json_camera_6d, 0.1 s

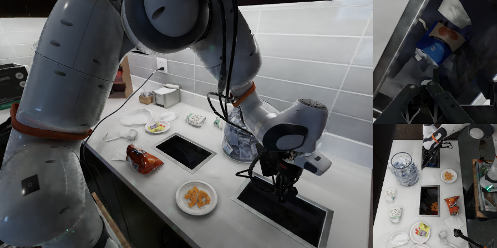R 326 244 638, 1 87 50, 19 -49 85, 53. Camera 574, -1 -87 -50
{"arm": {"position": [0.326, 0.244, 0.638], "rotation": [-0.982, -0.081, 0.169, 0.187, -0.494, 0.849], "gripper": 0.053}}

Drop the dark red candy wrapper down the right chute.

{"arm": {"position": [0.325, 0.243, 0.639], "rotation": [-0.982, -0.087, 0.165, 0.186, -0.494, 0.849], "gripper": 0.053}}
